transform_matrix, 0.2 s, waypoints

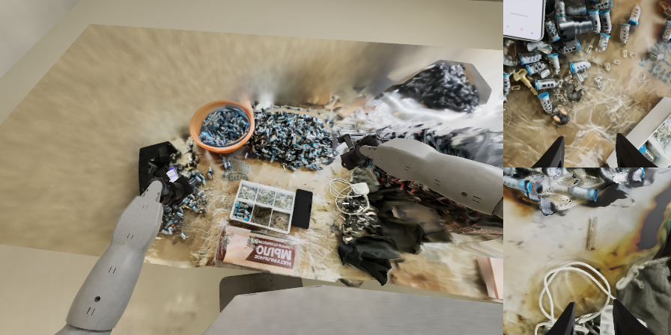R 558 -405 154, 23 -5 -97, 30 -95 12, 27. L 489 272 180, 36 -14 -92, 46 -83 30, 36. Base. Head -6 62. Camera 166 52 931, 47 -5 -88, -11 -99 0
right matrix: 0.925 0.303 0.231 0.558 0.321 -0.946 -0.045 -0.405 0.204 0.116 -0.972 0.154; gripper: 0.027
left matrix: 0.813 0.461 0.356 0.489 0.534 -0.834 -0.141 0.272 0.232 0.304 -0.924 0.180; gripper: 0.036
base: 0.000 0.000 0.000
head: -0.104 1.081

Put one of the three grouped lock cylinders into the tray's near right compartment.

right matrix: 0.926 0.305 0.224 0.558 0.321 -0.946 -0.037 -0.400 0.200 0.106 -0.974 0.153; gripper: 0.026
left matrix: 0.804 0.474 0.359 0.511 0.538 -0.837 -0.099 0.277 0.253 0.273 -0.928 0.177
